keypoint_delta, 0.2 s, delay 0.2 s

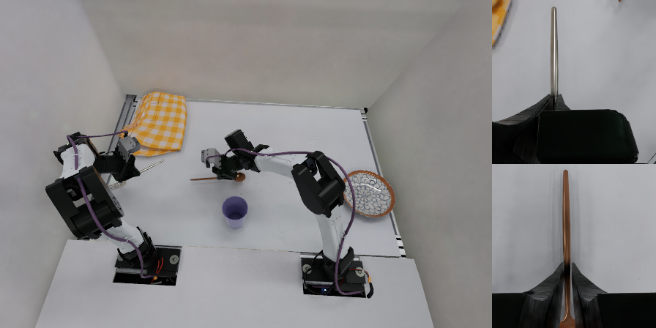R -90 868 488, -76 65 2, -6 -9 99, 7. L -373 803 467, 57 69 45, 64 -2 -77, 7. Camera 914, 2 85 53, 100 -2 0

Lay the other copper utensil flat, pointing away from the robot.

R476484490505490591524491574 L504495497499496506509495495
